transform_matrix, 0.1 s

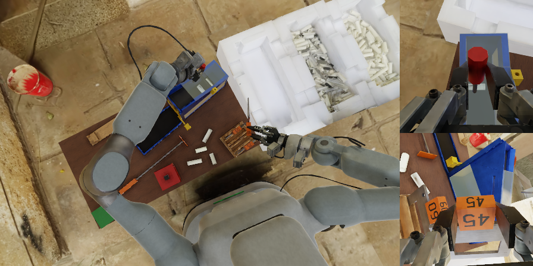R 292 -178 417, 61 65 -45, 63 -6 77, 40. L 605 -94 448, 18 -56 -81, -95 -31 1, 18. Camera 275 58 1493, 8 -4 -100, -38 -92 0
right matrix: -0.474 0.632 0.613 0.292 0.756 -0.065 0.652 -0.178 0.452 0.772 -0.447 0.417; gripper: 0.040
left matrix: 0.253 -0.951 0.178 0.605 -0.769 -0.309 -0.560 -0.094 0.587 0.005 -0.809 0.448; gripper: 0.018

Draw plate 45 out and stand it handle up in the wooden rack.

right matrix: -0.355 0.663 0.659 0.289 0.752 -0.216 0.623 -0.179 0.555 0.717 -0.422 0.415; gripper: 0.000
left matrix: 0.253 -0.951 0.176 0.605 -0.769 -0.308 -0.560 -0.094 0.587 0.006 -0.809 0.447; gripper: 0.000
